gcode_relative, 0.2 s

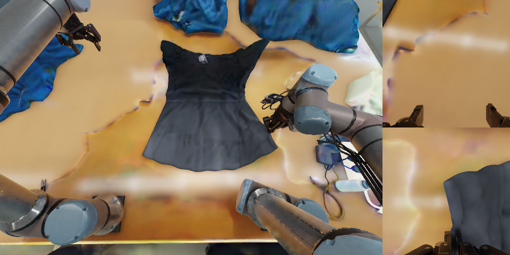R 337 -360 113, -12 0 -99, 1 100 0, 9. L 650 442 259, 0 0 -100, -17 99 0, 87. Camera 77 1 759, 39 -1 -92, -1 -100 0

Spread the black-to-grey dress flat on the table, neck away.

T1 G91 G1 X-1.4 Y-4.8 Z-8.0 A0.0 B-0.6 C0.7 S0.0
